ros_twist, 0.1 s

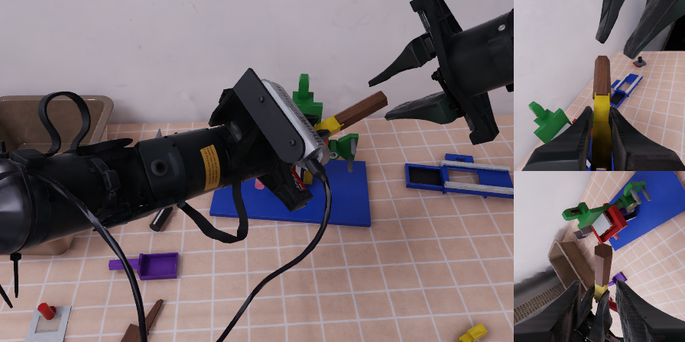R 372 -117 272, 40 60 -69, -55 -45 -71, 30. L 361 -36 233, 55 -79 -27, -83 -49 -27, 15. Camera 14 18 543, 68 2 -73, -1 -100 -3

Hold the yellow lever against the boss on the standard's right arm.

right_twist: {linear: {x: 0.000, y: 0.000, z: 0.000}, angular: {x: 0.00, y: 0.00, z: 0.00}}
right_gripper: {position: 0.030}
left_twist: {linear: {x: 0.000, y: 0.000, z: 0.000}, angular: {x: 0.00, y: 0.00, z: 0.00}}
left_gripper: {position: 0.000}
